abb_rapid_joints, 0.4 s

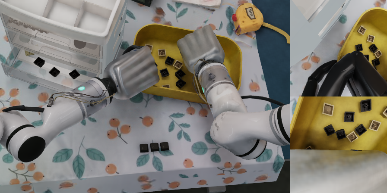R joints 52 -91 6 -90 -25 66 -71, 447 -234 33, 3 -7 -100, 95 32 1, 14, tips -10 99 109, -27 114 136, -27 80 81, -39 88 64, -56 85 55. L joints -70 -115 -8 -61 70 47 64, 426 -86 48, 38 -7 -92, 29 -94 19, 3, tips 1 100 106, 23 108 136, 24 80 83, 37 88 66, 53 88 56. Camera 2 9 866, 41 -13 -90, -7 -99 11
T_ROB_R: MoveAbsJ [51.6,-91.3,6.2,-89.9,-24.9,65.8,-71.0], vmax, fine, tool0;
T_ROB_R: g_MoveTo 14.3;
T_ROB_R: Set_thumb [-9.6,99.0,109.3];
T_ROB_R: Set_index [-26.6,114.4,135.6];
T_ROB_R: Set_middle [-27.4,79.7,81.0];
T_ROB_R: Set_ring [-39.5,88.4,64.0];
T_ROB_R: Set_little [-55.6,84.9,54.8];
T_ROB_L: MoveAbsJ [-69.8,-115.2,-8.4,-60.9,69.8,47.4,64.1], vmax, fine, tool0;
T_ROB_L: g_MoveTo 2.6;
T_ROB_L: Set_thumb [1.5,100.2,105.8];
T_ROB_L: Set_index [23.3,107.7,136.1];
T_ROB_L: Set_middle [24.5,80.4,83.5];
T_ROB_L: Set_ring [37.5,87.5,66.3];
T_ROB_L: Set_little [53.3,87.8,56.3];

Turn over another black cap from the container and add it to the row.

T_ROB_R: MoveAbsJ [36.2,-67.6,6.2,-107.2,-44.6,52.2,-48.6], vmax, fine, tool0;
T_ROB_R: g_MoveTo 5.8;
T_ROB_R: Set_thumb [-9.7,98.8,109.8];
T_ROB_R: Set_index [-26.6,114.8,135.8];
T_ROB_L: g_MoveTo 0.0;
T_ROB_L: Set_thumb [1.6,100.1,106.4];
T_ROB_L: Set_index [23.2,107.3,135.9];
